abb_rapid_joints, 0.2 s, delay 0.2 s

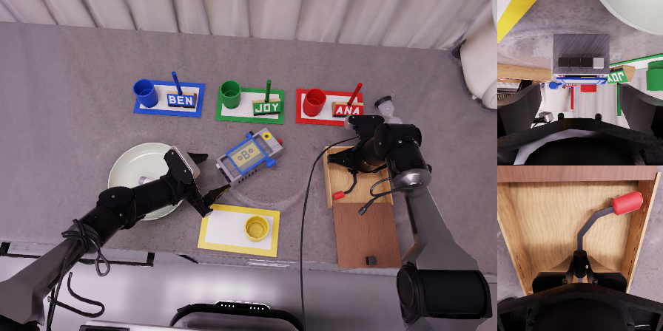R joints 3 117 -95 2 65 -1, 440 -275 34, 14 1 -99, -5 100 0, 16. L joints -17 100 -53 82 -30 -62, 386 63 79, 53 -68 -51, 78 62 -1, 85. Camera 152 -26 762, 35 1 -94, 5 -100 1
T_ROB_R: MoveAbsJ [2.9,117.0,-95.3,2.1,64.9,-1.3], vmax, fine, tool0;
T_ROB_R: g_MoveTo 15.8;
T_ROB_L: MoveAbsJ [-17.3,99.5,-52.6,81.6,-30.1,-61.6], vmax, fine, tool0;
T_ROB_L: g_MoveTo 84.9;

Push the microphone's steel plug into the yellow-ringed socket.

T_ROB_R: MoveAbsJ [2.4,115.3,-99.3,2.3,69.1,-1.7], vmax, fine, tool0;
T_ROB_R: g_MoveTo 0.0;
T_ROB_L: g_MoveTo 85.8;
